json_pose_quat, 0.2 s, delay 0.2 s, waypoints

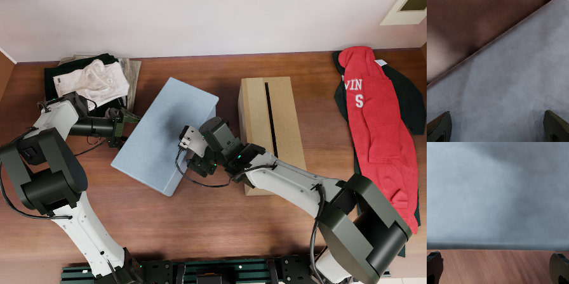R 328 74 100, 38 55 -74, 87 -48 8, 73. L 415 255 77, 16 -79 -59, 66 -36 66, 71. Camera 71 19 798, 38 0 -93, -4 -100 -2
{"right": {"position": [0.328, 0.074, 0.100], "rotation": [0.148, -0.797, -0.486, -0.327], "gripper": 0.073}, "left": {"position": [0.415, 0.255, 0.077], "rotation": [0.444, 0.818, 0.355, -0.096], "gripper": 0.071}}

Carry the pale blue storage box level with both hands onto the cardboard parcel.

{"right": {"position": [0.335, 0.096, 0.128], "rotation": [0.168, -0.774, -0.491, -0.362], "gripper": 0.072}, "left": {"position": [0.406, 0.225, 0.087], "rotation": [0.465, 0.808, 0.340, -0.124], "gripper": 0.070}}
